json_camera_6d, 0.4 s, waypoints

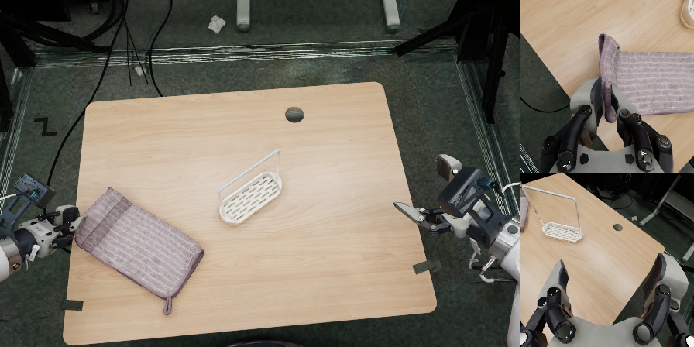R 264 14 690, -64 -52 56, 68 -72 11, 99. L -372 92 833, 47 -30 83, 85 42 -33, 8. Camera 906, 0 -40 -92
{"right": {"position": [0.264, 0.014, 0.690], "rotation": [-0.348, -0.457, -0.818, 0.683, -0.722, 0.113], "gripper": 0.099}, "left": {"position": [-0.372, 0.092, 0.833], "rotation": [0.245, -0.857, -0.454, 0.846, 0.418, -0.330], "gripper": 0.008}}

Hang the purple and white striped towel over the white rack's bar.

{"right": {"position": [0.207, 0.003, 0.692], "rotation": [-0.417, -0.381, -0.825, 0.578, -0.812, 0.083], "gripper": 0.091}, "left": {"position": [-0.357, 0.080, 0.810], "rotation": [0.352, -0.801, -0.484, 0.797, 0.528, -0.293], "gripper": 0.000}}
